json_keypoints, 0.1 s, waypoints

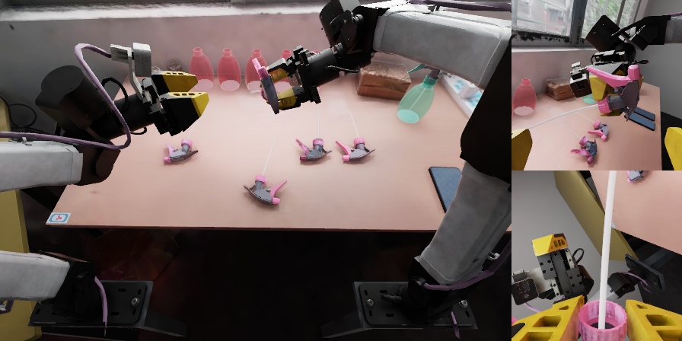R 344 -31 243, -12 91 -40, -36 -41 -84, 31. L 306 103 276, 42 -90 12, -89 -38 25, 89. Camera -80 -6 558, 59 0 -81, 0 -100 0
{"right": {"points": [358.9, -139.8, 290.2, 353.2, -20.1, 264.1, 335.2, -41.0, 221.5]}, "left": {"points": [255.9, 211.5, 261.5, 257.2, 82.8, 289.8, 354.2, 123.8, 262.7]}}

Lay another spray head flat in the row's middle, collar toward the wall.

{"right": {"points": [368.8, -139.2, 270.6, 360.9, -37.9, 206.1, 354.8, -49.8, 191.2]}, "left": {"points": [239.1, 244.8, 254.0, 244.7, 114.2, 270.7, 338.3, 159.6, 237.7]}}
